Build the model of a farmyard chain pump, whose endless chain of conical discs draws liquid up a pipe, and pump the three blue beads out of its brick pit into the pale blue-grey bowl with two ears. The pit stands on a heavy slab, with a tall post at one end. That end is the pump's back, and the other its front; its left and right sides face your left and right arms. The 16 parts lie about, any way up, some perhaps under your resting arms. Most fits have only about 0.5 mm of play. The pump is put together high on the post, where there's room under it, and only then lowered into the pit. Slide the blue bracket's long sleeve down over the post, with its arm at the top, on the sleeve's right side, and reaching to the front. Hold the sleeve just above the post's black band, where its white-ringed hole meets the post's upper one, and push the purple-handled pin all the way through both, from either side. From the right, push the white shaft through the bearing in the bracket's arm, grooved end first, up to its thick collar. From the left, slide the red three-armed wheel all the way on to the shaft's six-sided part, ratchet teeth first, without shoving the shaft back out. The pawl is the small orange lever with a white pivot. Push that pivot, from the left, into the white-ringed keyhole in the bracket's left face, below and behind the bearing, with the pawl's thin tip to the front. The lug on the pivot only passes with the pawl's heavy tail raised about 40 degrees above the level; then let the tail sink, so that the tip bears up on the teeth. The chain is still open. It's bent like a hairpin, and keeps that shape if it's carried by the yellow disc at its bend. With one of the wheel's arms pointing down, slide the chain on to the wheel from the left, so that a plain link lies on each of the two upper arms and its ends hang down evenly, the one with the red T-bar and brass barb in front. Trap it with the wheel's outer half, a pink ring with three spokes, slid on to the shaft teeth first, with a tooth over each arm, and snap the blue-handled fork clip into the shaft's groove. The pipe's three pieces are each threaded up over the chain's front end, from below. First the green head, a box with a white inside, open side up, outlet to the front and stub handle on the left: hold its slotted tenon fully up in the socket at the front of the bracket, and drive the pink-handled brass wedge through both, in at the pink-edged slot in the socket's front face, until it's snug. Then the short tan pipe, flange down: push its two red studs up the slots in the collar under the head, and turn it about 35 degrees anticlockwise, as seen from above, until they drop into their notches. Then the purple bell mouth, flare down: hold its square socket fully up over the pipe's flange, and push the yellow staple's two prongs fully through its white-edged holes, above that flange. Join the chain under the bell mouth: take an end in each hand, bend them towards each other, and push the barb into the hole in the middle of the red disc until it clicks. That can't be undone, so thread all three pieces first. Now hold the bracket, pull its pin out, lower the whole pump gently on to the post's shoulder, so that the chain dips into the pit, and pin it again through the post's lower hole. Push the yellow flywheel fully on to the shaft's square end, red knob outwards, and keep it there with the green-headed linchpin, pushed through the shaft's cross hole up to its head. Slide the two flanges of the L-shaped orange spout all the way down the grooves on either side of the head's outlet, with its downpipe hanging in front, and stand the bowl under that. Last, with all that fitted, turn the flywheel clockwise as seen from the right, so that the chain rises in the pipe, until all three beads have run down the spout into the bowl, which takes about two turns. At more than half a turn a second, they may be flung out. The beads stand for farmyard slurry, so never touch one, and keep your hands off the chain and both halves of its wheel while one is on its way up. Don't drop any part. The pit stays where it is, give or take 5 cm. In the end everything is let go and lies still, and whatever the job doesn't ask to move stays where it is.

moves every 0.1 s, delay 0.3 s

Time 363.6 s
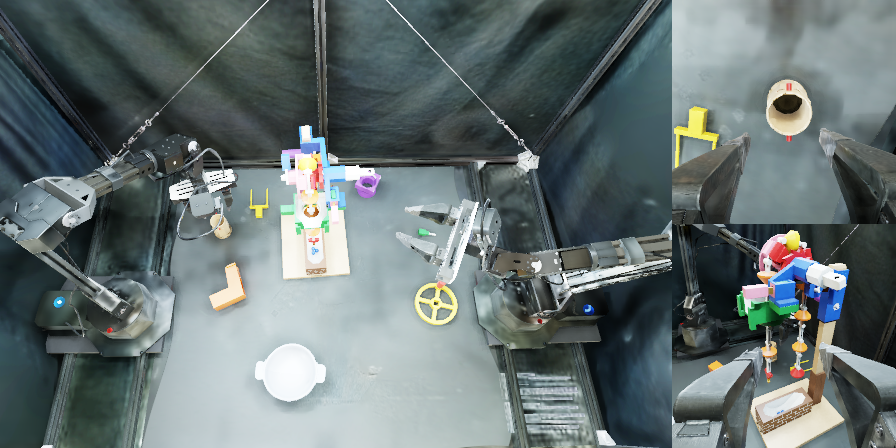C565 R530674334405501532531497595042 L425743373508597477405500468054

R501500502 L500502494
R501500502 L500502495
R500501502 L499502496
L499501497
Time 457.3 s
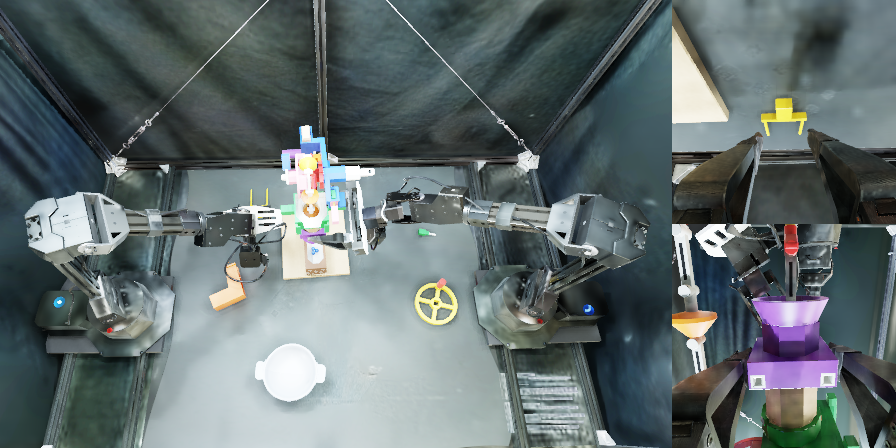C565 R486699343403525499501500400056 L450747376494586550400498491034

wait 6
L499508505498500500500
L500514508497500499500
L500516511496500499500
L500512507
L502508506
L503508505
L503508505
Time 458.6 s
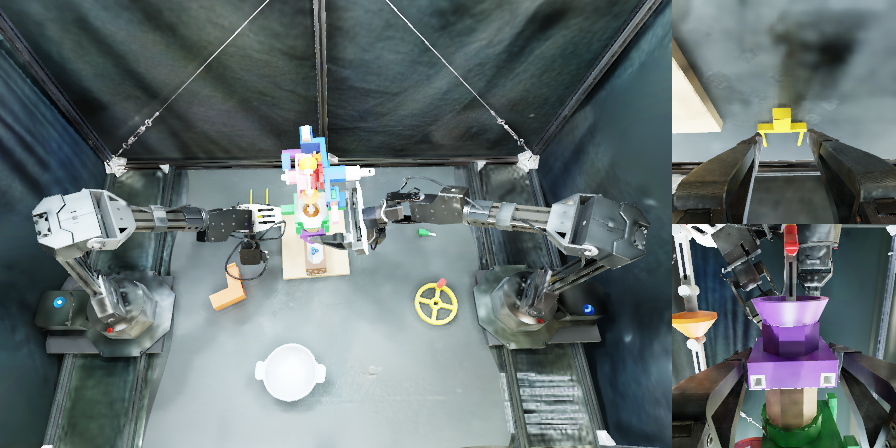C565 R486699343403525499501500400055 L449752378495588547400499491034

L503507505
L503505505
L503505505
L503505505
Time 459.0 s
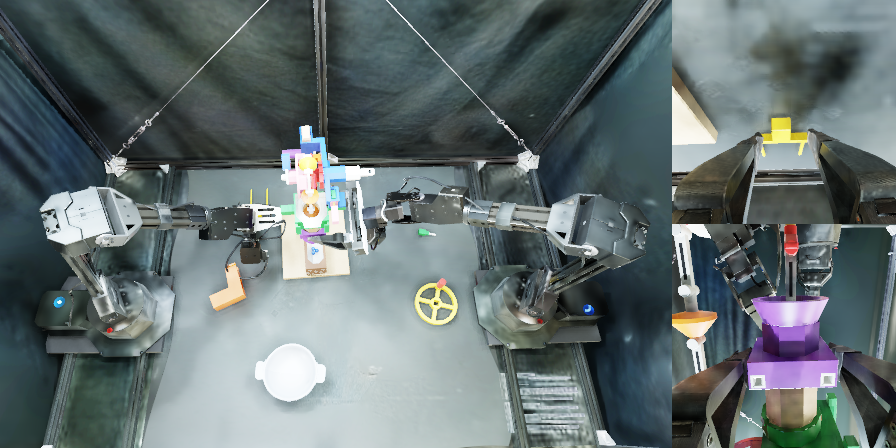C565 R486699343403525499501500400055 L448755380495589546400499491034

L503503504
L503500503
L503498502
L503498502
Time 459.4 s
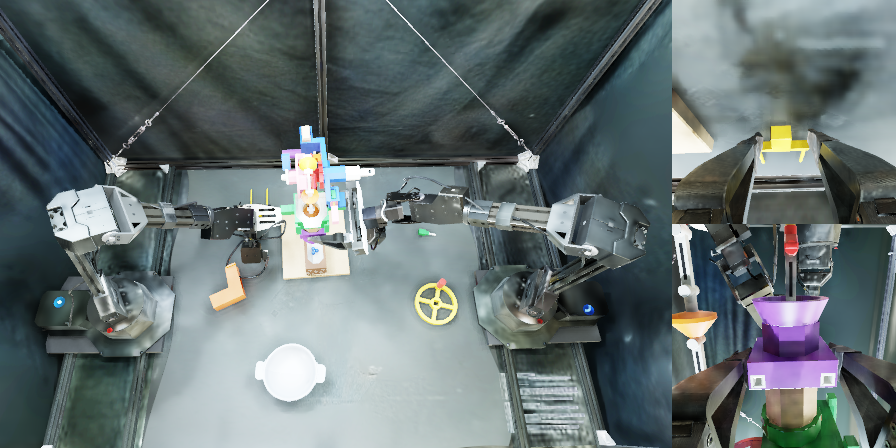C565 R486699343403525499501500400055 L448757381495589546400498491034

L503499502
L503499501
L503498502
L502498501
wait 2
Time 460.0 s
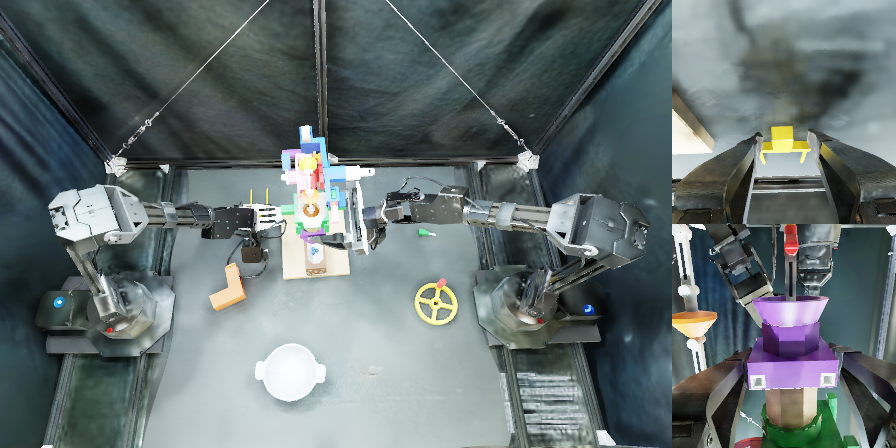C565 R486699343403525499501500400055 L448757381495589546400499491034

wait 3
L500500500500500500472
L500500500500500500472
L500500500500500500485
L499501500499500500492
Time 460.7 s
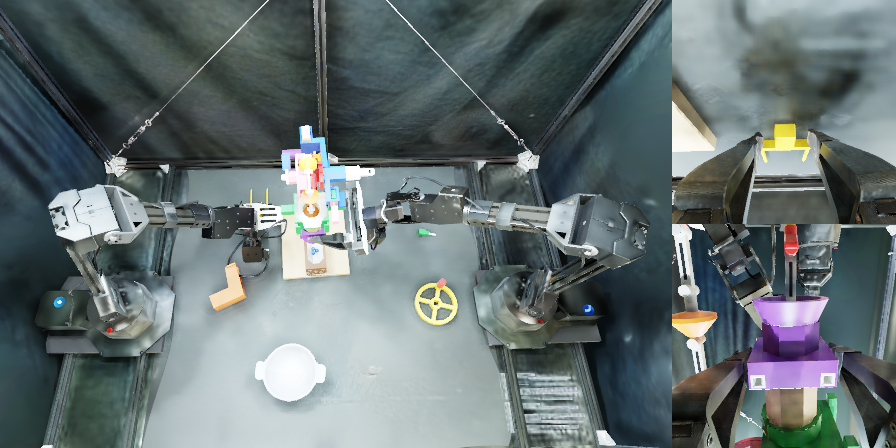C565 R486699343403525499501500400055 L449757382495589546400499491034

L500501500499500500492
L500500500500500500492
L500497499
L500493499
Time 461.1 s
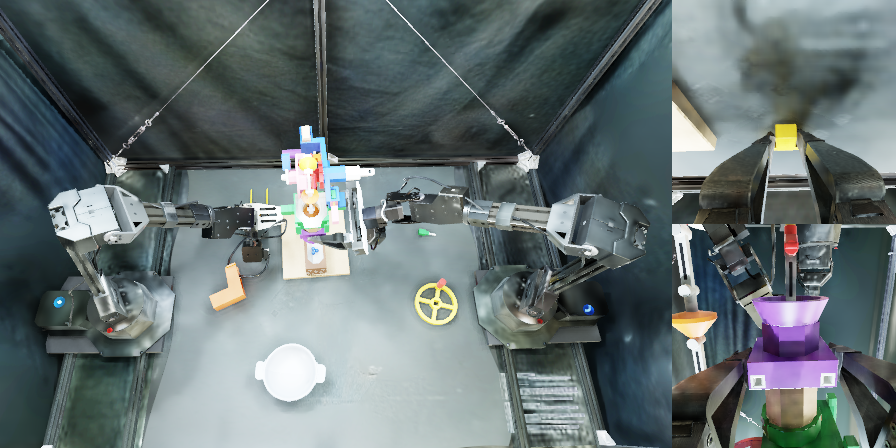C565 R486699343403525499501500400055 L449757382495589546400499491015

L501482499
L501471500
L502462501
L503460500
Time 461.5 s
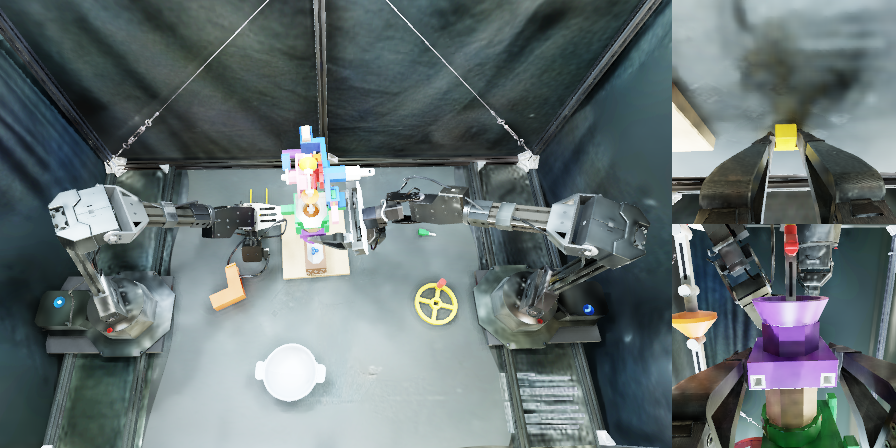C565 R486699343403525499501500400055 L449757381494589546400498491015

L502472500
L502484500
L501492500
L502493500
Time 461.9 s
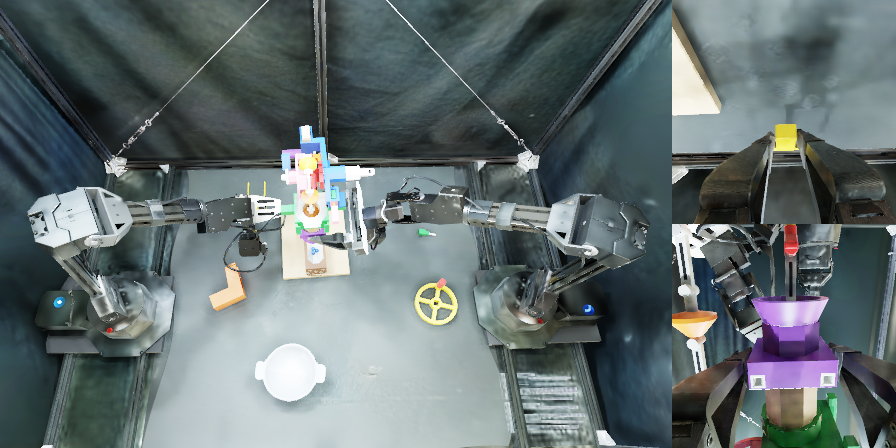C565 R486699343403525499501500400055 L449746382494589546400498491015

L502495500
L502494500
L502495500
L502497500
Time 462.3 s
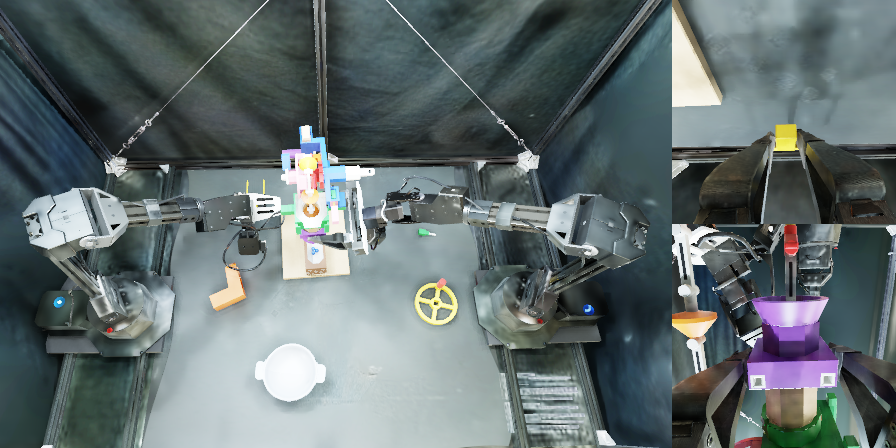C565 R486699343403525499501500400055 L449745381494589545400498491015

hold
hold
hold
hold
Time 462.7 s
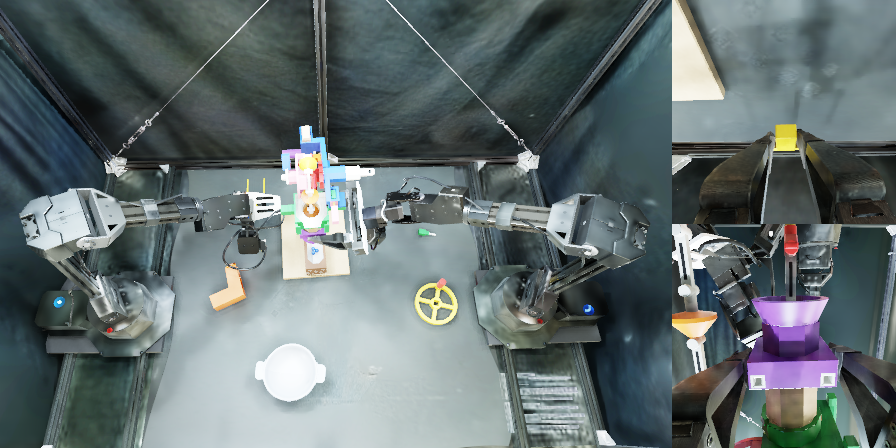C565 R486699343403525499501500400055 L449744382495589546400499491015

L505487512505501494490
L510474523510503488490
L513463530514504484490
L510461531514504484490
L508459528514505485490
L508458526514505485490
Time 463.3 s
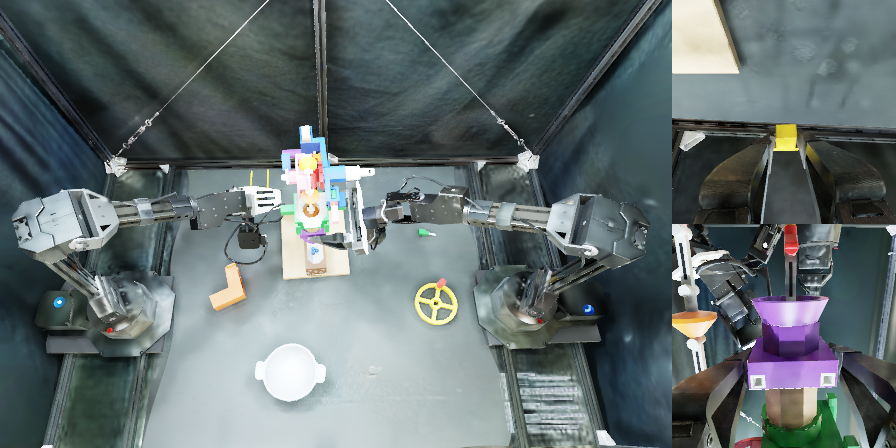C565 R486699343403525499501500400055 L451739385502586551400506494015

L507455522514506484490
L506454519514507485490
L504451515514508485490
L504450511514509486490
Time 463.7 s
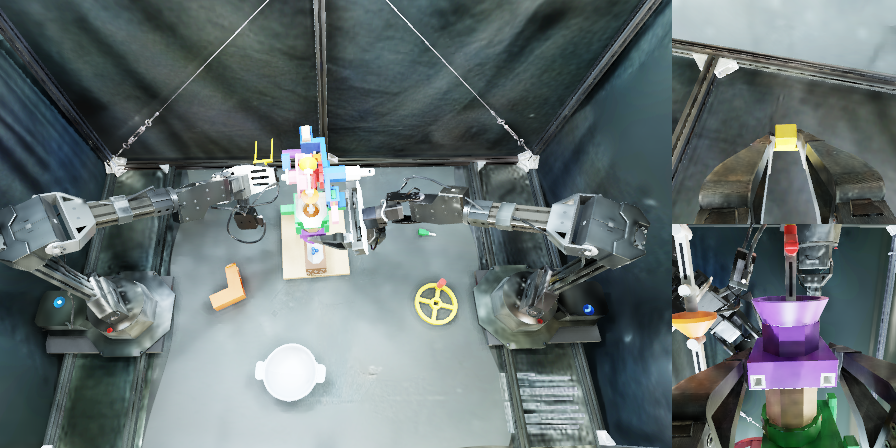C565 R486699343403525499501500400055 L455723395521573565403526503015

L503450506514511487490
L502450503514512487490
L499451497513513488490
L498452493513514490490
